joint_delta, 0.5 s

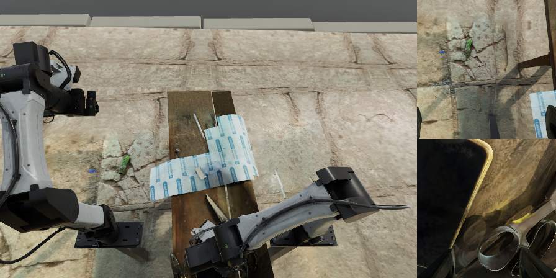R joints 107 92 61 -60 0 58, -76 -58 71, 1 -1 -100, 76 -65 2, 52. L joints 13 78 98 -83 5 10, 280 359 302, 45 1 -89, 3 -100 0, 98. Camera -180 -7 873, 53 0 -85, -1 -100 0

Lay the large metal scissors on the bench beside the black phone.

R350442439509498455501
